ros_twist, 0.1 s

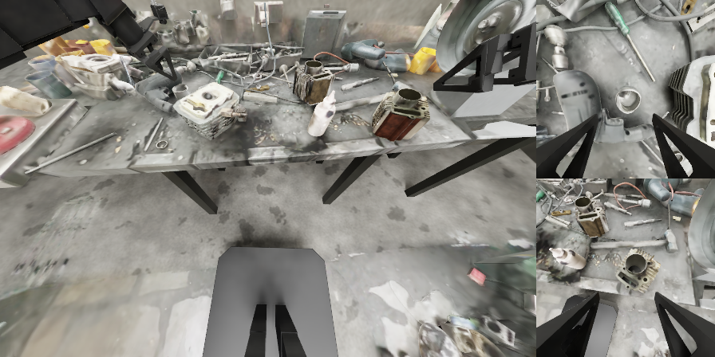R 520 -327 183, 62 17 -77, 26 -97 0, 79. L 711 343 101, 26 -20 -95, -64 -77 -1, 76. Base. Camera 215 24 333, 50 1 -87, 2 -100 1

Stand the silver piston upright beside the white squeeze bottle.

right_twist: {linear: {x: 0.000, y: 0.000, z: 0.000}, angular: {x: 0.00, y: 0.00, z: 0.00}}
right_gripper: {position: 0.080}
left_twist: {linear: {x: 0.011, y: -0.066, z: -0.091}, angular: {x: -0.03, y: 0.01, z: -0.10}}
left_gripper: {position: 0.076}
cmd_vel: {linear: {x: 0.000, y: 0.000}, angular: {z: 0.00}}
